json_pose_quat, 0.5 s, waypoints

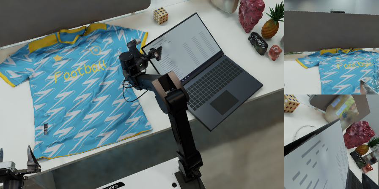R 518 -367 141, 53 -84 -13, -50 -43 75, 88. L 242 259 216, 96 -26 12, -27 -96 2, 88. Camera -212 -16 1115, 47 -19 -86, -37 -93 0
{"right": {"position": [0.518, -0.367, 0.141], "rotation": [0.533, 0.748, -0.056, 0.391], "gripper": 0.088}, "left": {"position": [0.242, 0.259, 0.216], "rotation": [0.107, 0.657, -0.081, 0.742], "gripper": 0.088}}

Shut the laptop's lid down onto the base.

{"right": {"position": [0.486, -0.379, 0.184], "rotation": [0.492, 0.738, -0.115, 0.447]}}
